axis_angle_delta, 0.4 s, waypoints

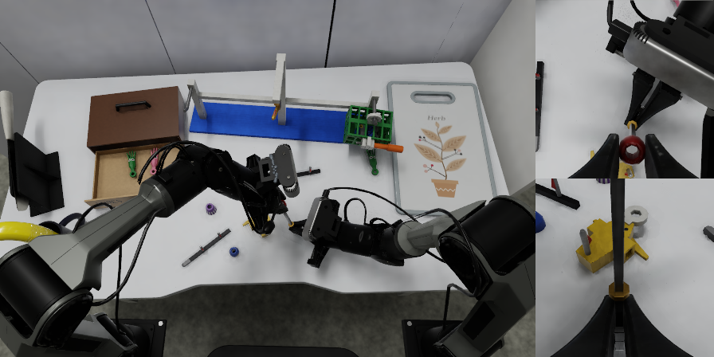R 233 -32 38, 30 77 -56, 93 -36 1, 5. L 247 3 161, 0 -51 -86, -99 -15 9, 17. Camera 3 -5 844, 40 4 -92, 0 -100 -4

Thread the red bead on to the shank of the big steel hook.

right position: 0.0 0.0 0.0; rotation: -0.91 -0.31 0.27 0.1; gripper: 0.0
left position: -0.1 0.0 -0.3; rotation: 0.26 0.76 -0.60 0.3; gripper: 0.0
